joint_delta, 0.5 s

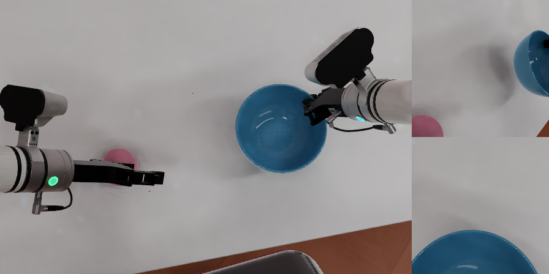R joints 81 83 -44 90 -48 -26 7, 359 -187 96, 32 26 -91, 51 -86 -7, 5. L joints -85 -87 61 -78 103 60 -76, 282 104 158, -3 -67 -74, -43 -67 61, 61. Camera 109 36 1068, 22 -4 -97, -18 -98 0

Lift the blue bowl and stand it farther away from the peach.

R436504496437487499553495 L500500500500500500500501
